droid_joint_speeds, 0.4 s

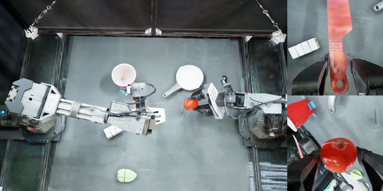R joints -12 -29 65 -2 2 118, 57 -151 124, 15 76 -63, -53 -48 -70, 52. L joints -10 20 -18 19 97 -110, -15 45 187, 35 9 -93, 17 -98 -3, 27. Camera -197 14 1028, 30 2 -95, 3 -100 -1

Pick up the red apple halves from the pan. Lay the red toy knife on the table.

[-0.28, 0.59, -0.26, -0.18, -0.75, 0.72, 0.33, -0.34, 0.70, -0.19, 0.41, -0.01, -0.43, 0.71]
